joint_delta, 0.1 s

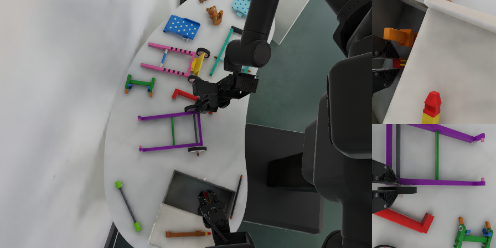R joints 99 -122 -56 -133 -107 3 -58, 345 -134 66, 46 14 -88, 30 -95 0, 12. L joints 82 111 35 -135 -120 -27 -12, 249 181 24, 21 -39 -90, 91 42 3, 17. Camera 329 160 963, 5 -23 -97, -98 -21 0

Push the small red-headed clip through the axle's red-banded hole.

R500500500500500500500488 L465475500472510466511483
